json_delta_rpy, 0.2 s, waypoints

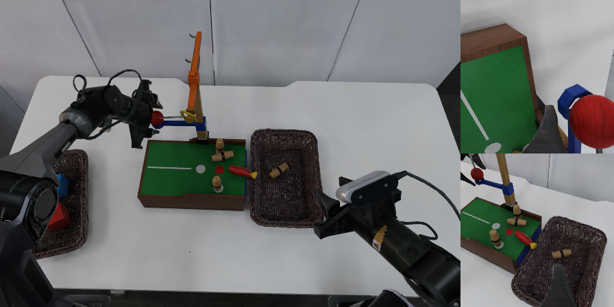R 211 -212 319, 77 35 -53, 41 -91 -1, 49. L 466 172 185, 41 -26 -88, 88 -14 45, 57. Camera -20 -15 884, 48 -1 -88, -1 -100 1

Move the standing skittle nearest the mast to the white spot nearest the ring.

{"right": {"position": {"x": 0.0, "y": 0.1, "z": 0.1}, "rotation": {"roll": 0.1, "pitch": -0.1, "yaw": -0.1}, "grip": 0.50}, "left": {"position": {"x": 0.3, "y": 1.5, "z": 2.5}, "rotation": {"roll": 0.0, "pitch": -0.2, "yaw": 0.0}, "grip": 0.58}}
